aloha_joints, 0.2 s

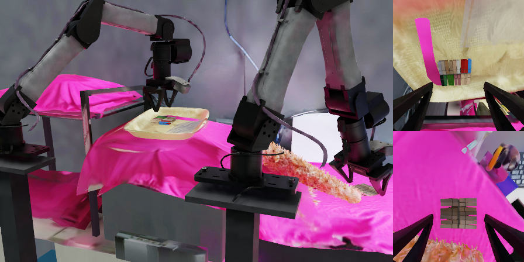R joints -39 114 45 3 1 2, 283 -544 245, 30 -27 -92, -66 -75 1, 89. L joints -32 136 125 -80 0 58, 393 69 390, 0 0 -100, -100 0 0, 88. Camera -684 -475 591, 90 36 -23, 37 -93 0
[-0.550, 2.371, 2.183, -1.388, -0.001, 1.020, 0.99, -0.687, 1.995, 0.785, 0.049, 0.017, 0.029, 1.00]

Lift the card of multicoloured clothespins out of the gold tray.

[-0.548, 2.370, 2.180, -1.389, 0.002, 1.019, 1.00, -0.692, 1.852, 0.817, -0.119, -0.027, -0.076, 1.00]
